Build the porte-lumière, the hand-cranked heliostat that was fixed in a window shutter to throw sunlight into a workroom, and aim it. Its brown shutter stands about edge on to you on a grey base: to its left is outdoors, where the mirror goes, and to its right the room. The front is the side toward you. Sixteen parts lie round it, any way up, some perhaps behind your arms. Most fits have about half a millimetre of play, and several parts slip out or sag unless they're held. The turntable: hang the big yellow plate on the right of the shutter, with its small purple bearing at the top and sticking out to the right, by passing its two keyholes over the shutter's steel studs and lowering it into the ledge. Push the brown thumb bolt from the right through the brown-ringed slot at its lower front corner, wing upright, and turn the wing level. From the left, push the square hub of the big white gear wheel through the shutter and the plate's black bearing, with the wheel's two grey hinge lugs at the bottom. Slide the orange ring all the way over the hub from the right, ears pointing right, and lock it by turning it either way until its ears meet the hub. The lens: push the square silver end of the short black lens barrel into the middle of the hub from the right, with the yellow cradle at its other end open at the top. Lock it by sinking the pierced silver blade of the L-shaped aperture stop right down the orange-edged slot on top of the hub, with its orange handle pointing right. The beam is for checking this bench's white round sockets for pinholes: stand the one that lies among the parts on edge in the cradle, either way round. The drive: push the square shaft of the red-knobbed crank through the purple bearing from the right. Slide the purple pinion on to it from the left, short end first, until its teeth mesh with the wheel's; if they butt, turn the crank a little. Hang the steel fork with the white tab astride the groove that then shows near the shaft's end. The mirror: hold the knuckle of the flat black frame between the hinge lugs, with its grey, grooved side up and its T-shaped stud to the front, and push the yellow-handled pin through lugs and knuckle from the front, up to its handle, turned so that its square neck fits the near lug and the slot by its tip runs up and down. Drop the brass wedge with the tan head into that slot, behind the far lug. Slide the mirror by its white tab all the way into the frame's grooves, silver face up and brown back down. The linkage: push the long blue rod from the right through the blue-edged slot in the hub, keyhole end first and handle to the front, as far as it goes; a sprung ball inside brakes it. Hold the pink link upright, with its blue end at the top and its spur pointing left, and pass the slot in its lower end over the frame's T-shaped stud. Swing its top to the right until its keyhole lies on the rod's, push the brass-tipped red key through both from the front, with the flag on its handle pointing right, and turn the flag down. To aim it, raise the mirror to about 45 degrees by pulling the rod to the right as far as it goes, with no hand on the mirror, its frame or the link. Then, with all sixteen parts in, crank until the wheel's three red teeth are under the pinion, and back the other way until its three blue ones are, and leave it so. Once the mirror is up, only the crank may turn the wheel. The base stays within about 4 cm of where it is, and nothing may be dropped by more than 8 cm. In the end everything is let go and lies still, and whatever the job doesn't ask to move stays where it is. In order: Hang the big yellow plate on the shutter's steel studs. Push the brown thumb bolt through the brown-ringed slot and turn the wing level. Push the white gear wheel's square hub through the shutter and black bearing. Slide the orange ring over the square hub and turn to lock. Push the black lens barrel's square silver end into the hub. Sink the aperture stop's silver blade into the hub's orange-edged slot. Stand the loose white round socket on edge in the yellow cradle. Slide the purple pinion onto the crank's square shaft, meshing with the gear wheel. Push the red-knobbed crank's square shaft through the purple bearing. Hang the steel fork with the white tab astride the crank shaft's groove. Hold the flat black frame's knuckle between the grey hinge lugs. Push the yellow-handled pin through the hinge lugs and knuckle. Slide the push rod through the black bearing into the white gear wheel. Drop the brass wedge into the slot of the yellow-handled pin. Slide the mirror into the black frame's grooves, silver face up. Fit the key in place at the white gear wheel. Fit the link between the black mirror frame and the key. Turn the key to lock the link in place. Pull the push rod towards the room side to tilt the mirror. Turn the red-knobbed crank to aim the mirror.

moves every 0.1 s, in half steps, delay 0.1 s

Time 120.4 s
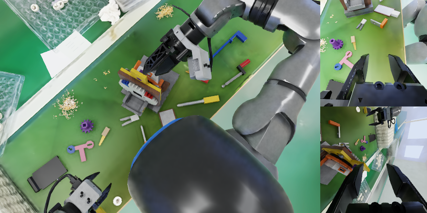C579 R496625295433553448451416478045e565595306 L465668236544571555573507432039e468612179

R487478485520482511500 L450510420473504527500
R486480486519482513500 L447510423473502527500
R490488496513490507500 L458506445482502521500
R489490497513490507500 L456506445480502523500
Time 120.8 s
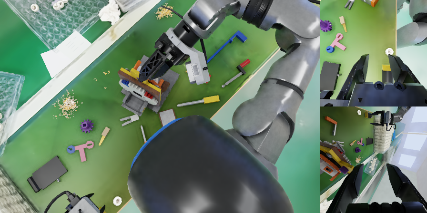C579 R494621291436553444461415464045e562596307 L461670222538582542571504430039e470606177

R484492496513488510500 L454508433476502521500
R482492493516484513500 L450512414471500524500
R486494503513492510500 L458508440479500519500
R482498502514490508500 L458504445479500519500
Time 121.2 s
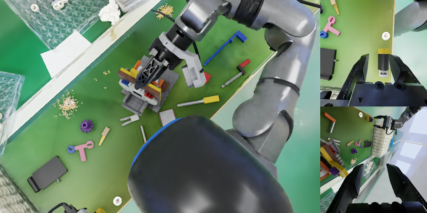C579 R491620288440553440471416454045e558598309 L456671213530589533571503429039e472604175

R477500500514488508500 L461504440478500517500
R475500500513486510500 L460502435478498517500
R480504506510492507500 L464500448482498516500
R480506506509494506500 L473502465486500511500
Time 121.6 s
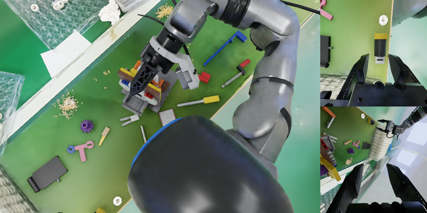C579 R488621285445555437480418446045e553600311 L452672205523594526571502430039e473603174

R477506503509494506500 L480506478490500507500
R477506503509494506500 L483508480492500506500
R482504504507496504500 L487508482492500506500
R483504506507498504500 L487508482490500504500
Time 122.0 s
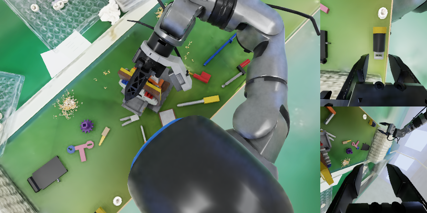C579 R485623283448556435486420442045e548603311 L451673203521595523571502430039e473603174

R483502506507498504500 L487506482490500504500
R483502506506498503500 L487506482490500504500e500506500
R483500506504498504500 L486506480492500506500e501506499
R487500507 L487504482493500504500
